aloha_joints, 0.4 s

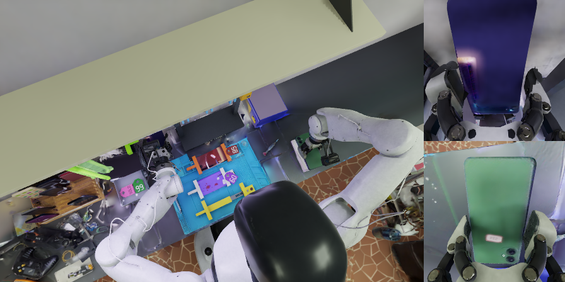R joints 61 -44 -103 -106 -133 -8 -48, 241 -441 74, -31 2 -95, 9 100 0, 86. L joints 22 -47 8 -94 -6 45 28, 585 191 131, 97 -8 -22, -8 -100 0, 88. Camera 190 89 1228, 24 -11 -96, -41 -91 0
[0.380, -0.812, 0.147, -1.639, -0.104, 0.790, 0.489, 0.73, 1.058, -0.774, -1.794, -1.845, -2.322, -0.140, -0.840, 0.71]

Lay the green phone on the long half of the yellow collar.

[0.396, -0.814, 0.150, -1.635, -0.103, 0.787, 0.504, 0.57, 1.058, -0.774, -1.794, -1.845, -2.322, -0.140, -0.840, 0.56]
